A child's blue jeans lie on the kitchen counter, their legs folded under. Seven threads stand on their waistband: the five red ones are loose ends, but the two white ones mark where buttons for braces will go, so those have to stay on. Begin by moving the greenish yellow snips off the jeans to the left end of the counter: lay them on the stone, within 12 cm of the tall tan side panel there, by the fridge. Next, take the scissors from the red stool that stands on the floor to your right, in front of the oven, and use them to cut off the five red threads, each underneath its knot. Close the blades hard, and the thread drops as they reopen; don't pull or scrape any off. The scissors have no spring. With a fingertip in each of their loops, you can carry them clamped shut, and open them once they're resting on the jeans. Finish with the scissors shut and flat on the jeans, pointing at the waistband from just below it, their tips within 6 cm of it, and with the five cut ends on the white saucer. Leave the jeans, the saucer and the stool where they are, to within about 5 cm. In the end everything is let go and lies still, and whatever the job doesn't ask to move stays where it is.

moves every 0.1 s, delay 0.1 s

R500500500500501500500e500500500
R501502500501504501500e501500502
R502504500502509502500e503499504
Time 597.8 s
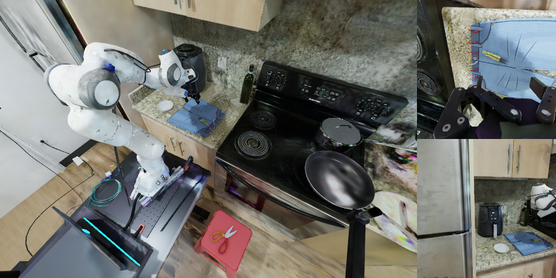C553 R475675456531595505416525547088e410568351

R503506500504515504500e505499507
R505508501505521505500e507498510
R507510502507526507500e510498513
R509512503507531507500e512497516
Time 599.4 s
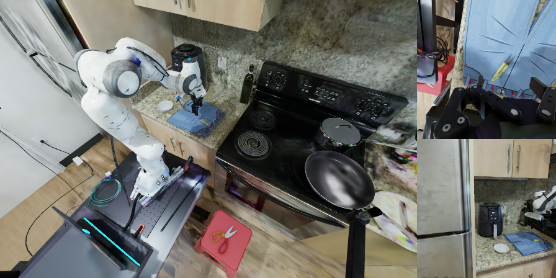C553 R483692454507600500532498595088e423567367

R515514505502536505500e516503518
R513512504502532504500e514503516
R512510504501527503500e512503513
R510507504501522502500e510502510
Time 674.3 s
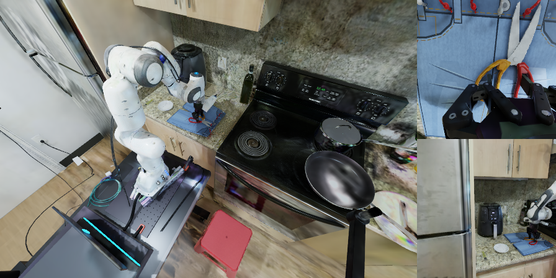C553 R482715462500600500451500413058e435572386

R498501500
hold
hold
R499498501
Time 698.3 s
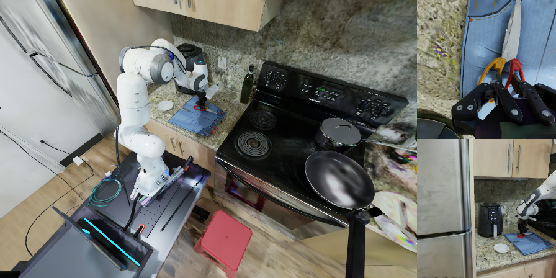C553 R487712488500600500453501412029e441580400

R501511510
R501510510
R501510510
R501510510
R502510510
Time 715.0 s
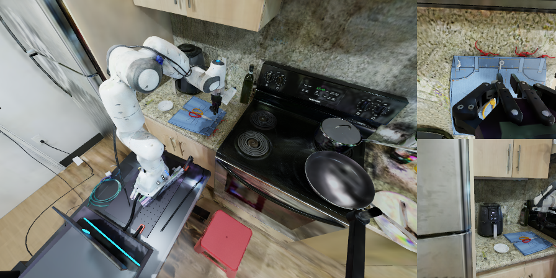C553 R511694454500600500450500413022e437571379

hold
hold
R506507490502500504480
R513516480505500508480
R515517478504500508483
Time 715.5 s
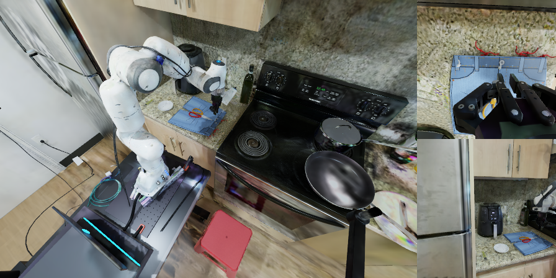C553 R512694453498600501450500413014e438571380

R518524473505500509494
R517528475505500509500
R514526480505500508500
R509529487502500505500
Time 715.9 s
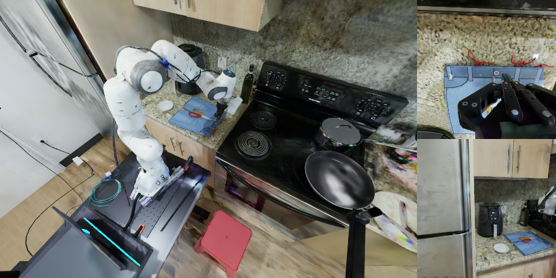C553 R516701446488599507450500414002e442573381

R504529495
R500528501
R501525503
R502518504
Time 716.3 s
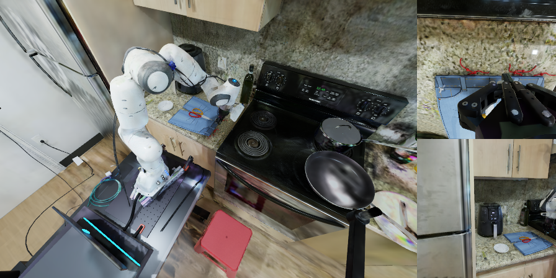C553 R517709442483598508449498414002e446575384

R502515504
R502513504
R502512504
R502510503
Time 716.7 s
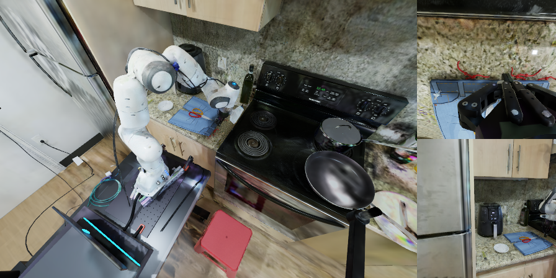C553 R517713443483598507450498414002e448576387

R502511503
R502511502
R502512502
R502510502
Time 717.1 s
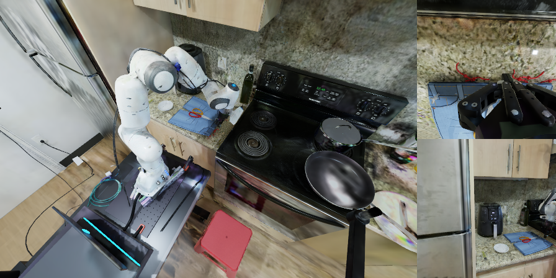C553 R517716443483598508450498414002e449577388

R502508502
R502505502
R502503502
R502502502
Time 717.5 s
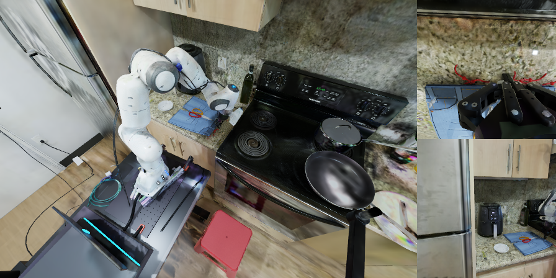C553 R517717443483598507450498414002e450578389

R502502502
R501502501
hold
R499502499
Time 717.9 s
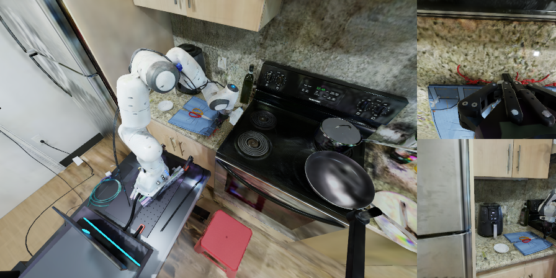C553 R518718444484598508450499414002e450578389

R498501498
R498500498
R499499498
hold
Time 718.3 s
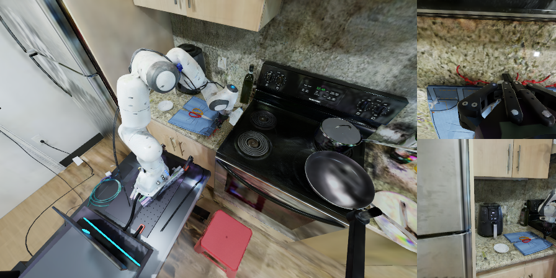C553 R518718444485599508450499414002e450578389

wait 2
R499498500
R499498500
R496498502
R494498503
R491498504
R490498505
R489497505
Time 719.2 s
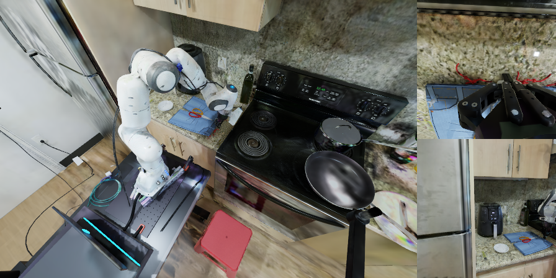C553 R517719444485598508450499413002e450578389

R489497506
R490497505
R489497506
R487498506
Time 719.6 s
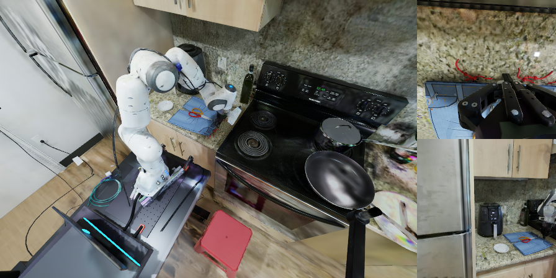C553 R515718445485598508451500413002e450577389

R488498506
R489499505
R491499504
R492499503
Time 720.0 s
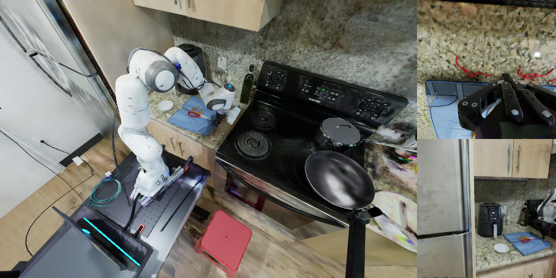C553 R514718446485599509452500412002e449577389

R492499503
R492499503
R493499503
R496499501
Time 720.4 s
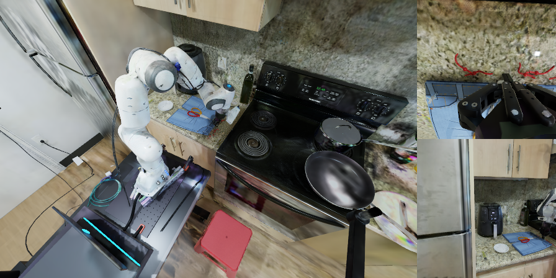C553 R513718447485598508451500413002e449577389

hold
hold
R502499499
R502499499
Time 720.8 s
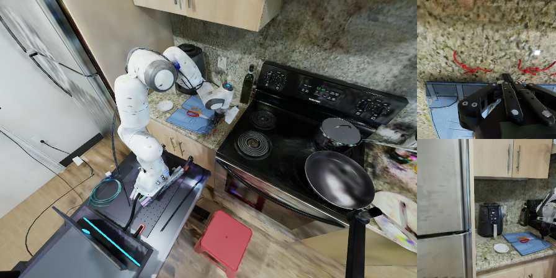C553 R512718447485598508450499414002e448577389

R502499499
R502499499
R502499499
hold
R504497497
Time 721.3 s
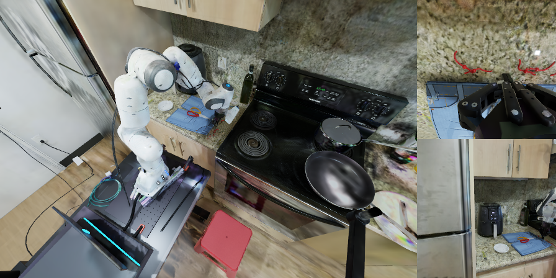C553 R512718447485599508449500414002e448577389

R507494495
R510477492
R512461489
R508462487499505500498
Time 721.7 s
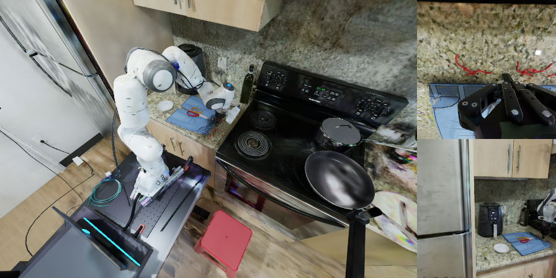C553 R514715446485599509449500414002e447576387

R504469487498513500498
R499482486496519499518
R495492485494522499518
R493498484494524499515
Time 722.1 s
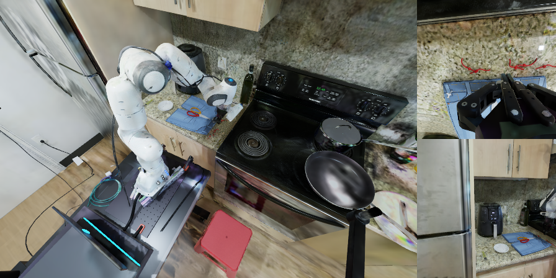C553 R515706443487599510437500422010e443573382

R493500485494524498505
R495500485495525497500
R495499485495525496500
R495499485495525496500
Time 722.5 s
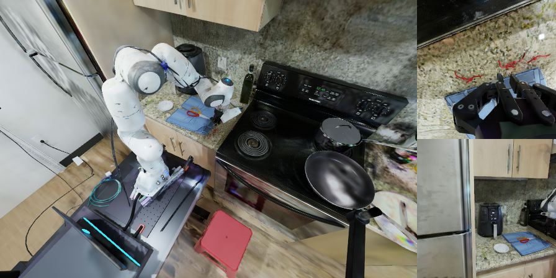C553 R513706439489599508419496441020e441571379

R495498485495525496500
R495498486495525496500
R496498486496526496500
R498498490497518496500
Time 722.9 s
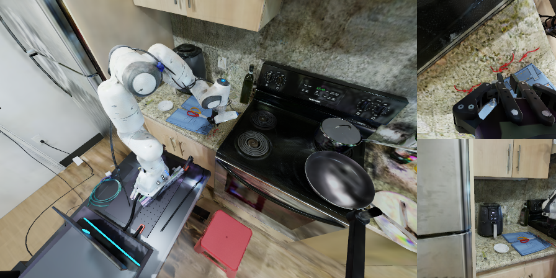C553 R511706435493600505406495465020e438570376

R499499490497516496500
R499499490497516496500
R499499491497515496500
R499499490497516496500
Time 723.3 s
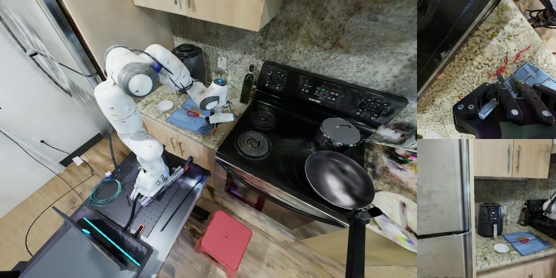C553 R509706432496600503401496483020e436569373

R499498490497516497500
R499498491497516497500
R501498493498511497500
R502499495498506497500
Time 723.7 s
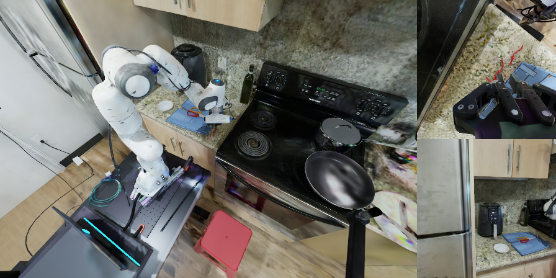C553 R508705430497600501400497500020e435569371

R504499497499502497500
R505500497
R505500498
R505500498
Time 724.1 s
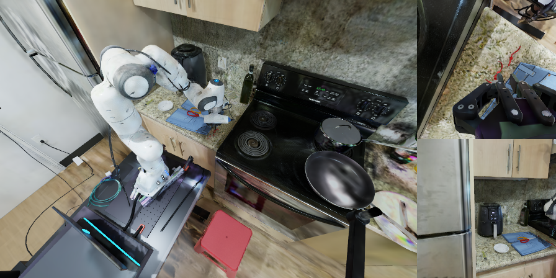C553 R508705430498600501400498504020e434569371

R504500498
R503500498
hold
hold
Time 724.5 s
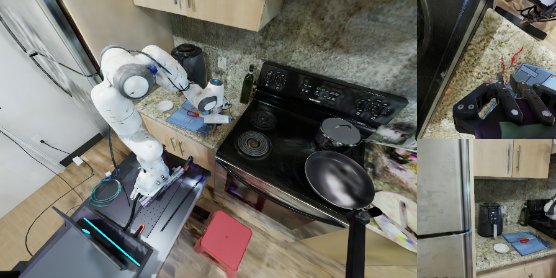C553 R509705429500600500400500504020e434569371

hold
hold
hold
hold
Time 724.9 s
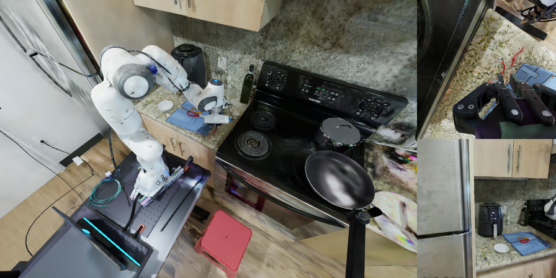C553 R509705429500600500400500504020e434569371

hold
R499505501500507500500
R498509502500513500500
R498521503500515500500
R498531503500514501500
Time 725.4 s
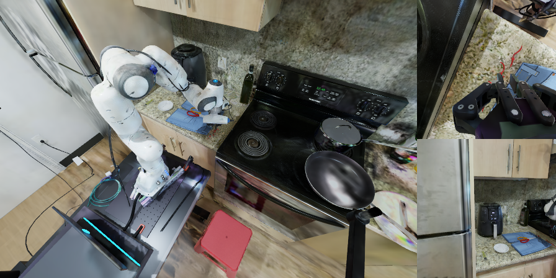C553 R508706429500600501401500511020e434569371

R500535503499509501500
R501535503499506502500
R502530504499503502500
R503526504
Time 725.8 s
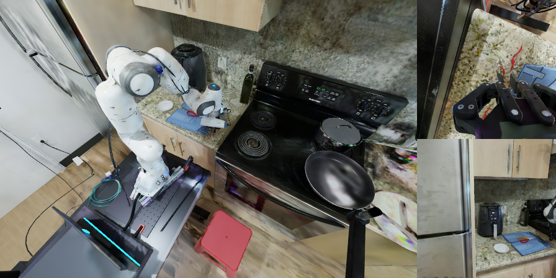C553 R507713429501600500402501519020e437570375

R503518505
R504512505
R504508505
R504506505
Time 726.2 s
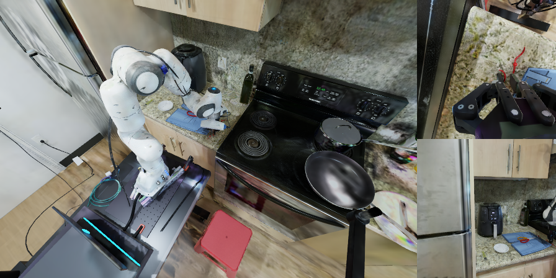C553 R507717428501600499402501520020e439571378

R504506505501501501480
R504506505501501501480
R504505504500500501483
R504504503500499501493
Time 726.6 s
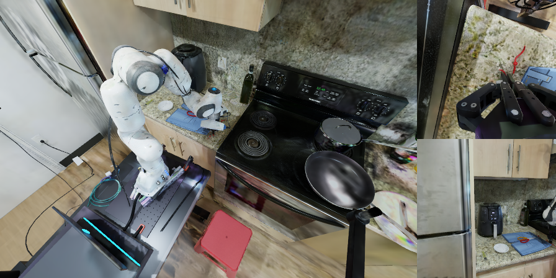C553 R507718429500600500402500522003e440571378

R503503503
R501502501
R499502500
R498502499
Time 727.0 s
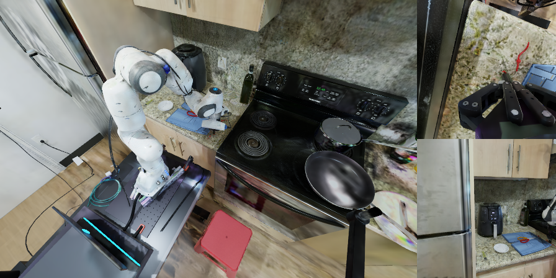C553 R509718430500600501402500521000e441572380

R498502499
R498502499
R498502499
R498487499
R498473499
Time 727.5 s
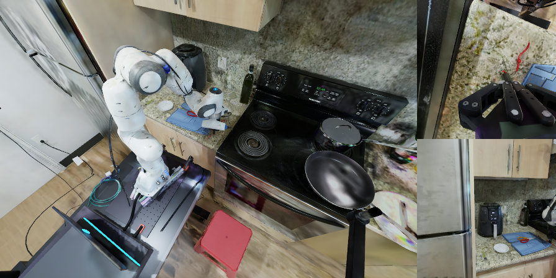C553 R509718430500600501402500521000e441572379

R498459499
R499446498
R499445497
R499450494
